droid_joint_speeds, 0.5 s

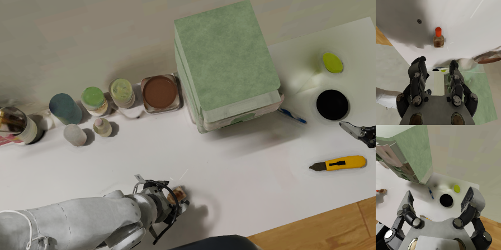R joints -111 -60 147 -117 -18 -43 54, 355 -452 235, 88 36 -30, 37 -93 -1, 120. L joints -33 -75 50 -121 162 -14 9, 299 -11 84, 14 -45 -88, 95 31 0, 54. Camera 195 -18 1213, 22 -7 -97, -29 -96 0

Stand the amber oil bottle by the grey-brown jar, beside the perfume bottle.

[0.00, 0.00, 0.00, 0.00, 0.00, 0.00, 0.00, 0.00, 0.21, -0.24, 0.19, 0.22, -0.02, -0.01, -0.25, 0.54]
